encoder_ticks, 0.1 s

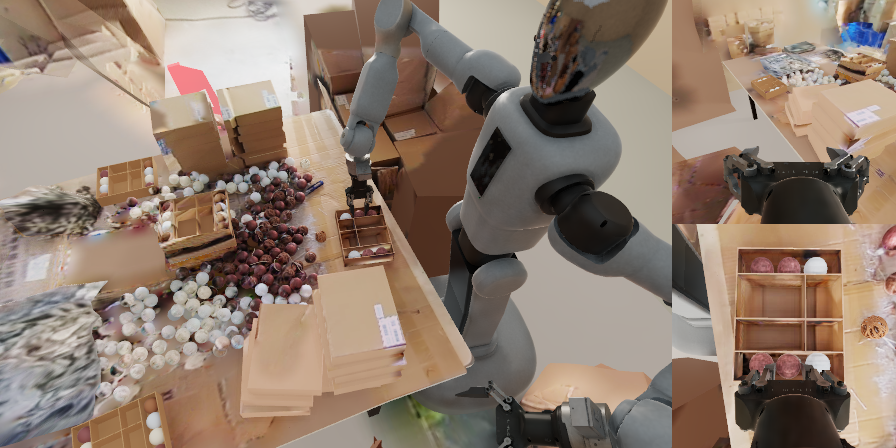R joints 39 29 -121 113 36 -25 -27, 304 -273 31, 0 19 -98, 100 -2 0, 39. L joints 143 -53 -114 -122 -52 35 51, 297 462 334, 75 -29 -59, -37 -93 -2, 102. Camera 528 584 1138, -10 -60 -80, -99 17 -1
2490,2383,675,3335,2452,1763,1736,39,3674,1440,752,654,1458,2444,2634,102

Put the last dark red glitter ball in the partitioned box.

2487,2387,677,3330,2454,1764,1737,51,3674,1440,752,654,1458,2444,2634,102
